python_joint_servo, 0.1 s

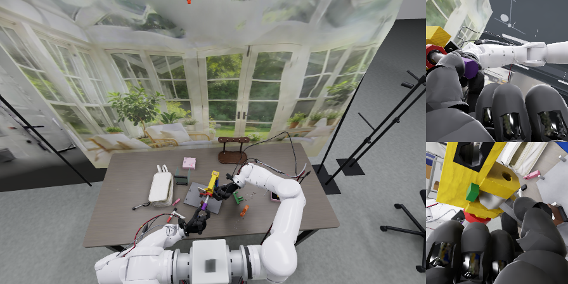R joints -7 -57 -31 -67 -117 43 -74, 413 -31 185, 38 78 -49, 91 -42 4, 7, tips -9 -141 202, -1 -148 191, -10 -118 108, 4 -116 106, 15 -113 97. L joints 86 -41 -30 -96 -129 40 -34, 303 33 213, 82 -29 50, -35 -94 1, 16, tips -9 143 196, -1 155 181, -8 128 111, 4 125 96, 20 119 86. Camera -103 -8 1268, 65 -3 -76, -5 -100 -1
right.servo_j([-0.120, -1.001, -0.534, -1.174, -2.038, 0.756, -1.291])
right.gripper.move(0.007)
right.move_thumb(-0.009, -0.141, 0.202)
right.move_index(-0.001, -0.148, 0.191)
right.move_middle(-0.010, -0.118, 0.108)
right.move_ring(0.004, -0.116, 0.106)
right.move_little(0.015, -0.113, 0.097)
left.servo_j([1.496, -0.718, -0.521, -1.678, -2.250, 0.706, -0.586])
left.gripper.move(0.016)
left.move_thumb(-0.009, 0.143, 0.196)
left.move_index(-0.001, 0.155, 0.181)
left.move_middle(-0.008, 0.128, 0.111)
left.move_ring(0.004, 0.125, 0.096)
left.move_little(0.020, 0.119, 0.086)

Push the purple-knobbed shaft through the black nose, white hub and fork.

right.gripper.move(0.000)
right.move_thumb(-0.009, -0.142, 0.202)
right.move_ring(0.004, -0.116, 0.107)
right.move_little(0.015, -0.113, 0.096)
left.servo_j([1.491, -0.724, -0.519, -1.673, -2.253, 0.708, -0.583])
left.gripper.move(0.000)
left.move_thumb(-0.010, 0.144, 0.196)
